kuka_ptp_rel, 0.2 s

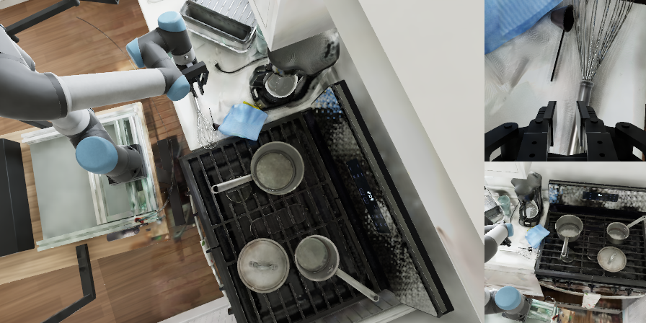R joints -158 -83 126 -125 -114 98, 366 187 92, 4 -42 -91, -96 -26 7, 18. Camera 427 -270 1092, 4 15 -99, 97 -25 0

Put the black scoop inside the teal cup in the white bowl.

PTP_REL {A1 -0.64, A2 1.99, A3 -0.26, A4 -0.44, A5 -2.45, A6 3.58}
GRIP(18.1)
